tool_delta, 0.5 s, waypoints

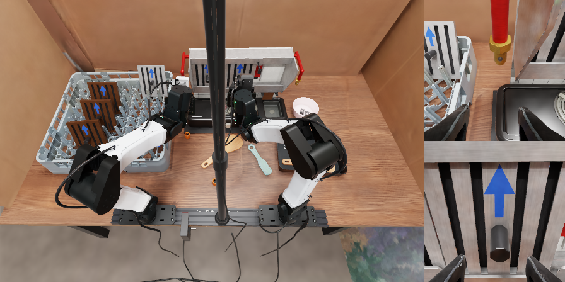R 102 647 648, 0 10 99, 100 1 0, 42. L -114 645 586, -2 42 91, 100 4 1, 37. Camera 880, 0 86 52, 100 1 0

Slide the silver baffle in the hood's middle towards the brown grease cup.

R504502532501500499501 L493440532496486501499
